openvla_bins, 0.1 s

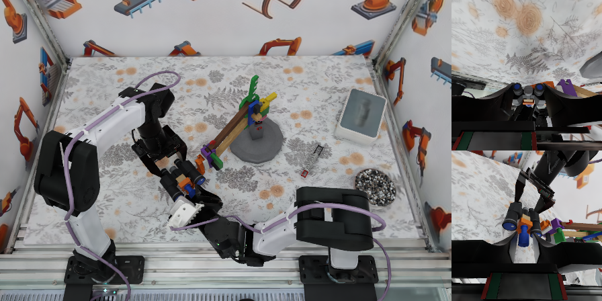R -88 112 901, -61 -63 48, 62 -76 -21, 36. L -152 49 960, 12 56 82, 78 -56 27, 65. Camera 948, 1 -50 -87

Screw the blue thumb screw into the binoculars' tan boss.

128 128 128 128 128 129 98 128 128 128 128 128 128 70
